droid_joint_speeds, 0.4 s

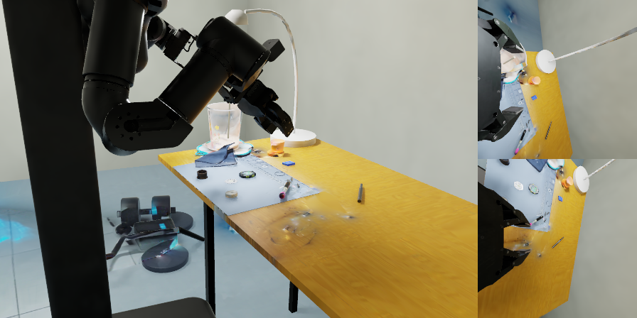R joints 17 -22 -4 -149 -78 88 -57, 328 -185 210, 65 9 -76, 25 -96 11, 53. L joints 27 14 13 -160 30 80 10, 356 237 246, 80 -9 -60, -13 -99 -2, 107. Camera -104 -1106 490, 32 89 -33, 94 -34 0

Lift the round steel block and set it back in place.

[-0.37, -0.27, 0.71, 0.52, -0.94, -0.19, -1.03, 0.52, 0.00, 0.00, 0.00, 0.00, 0.00, 0.00, 0.00, 0.00]
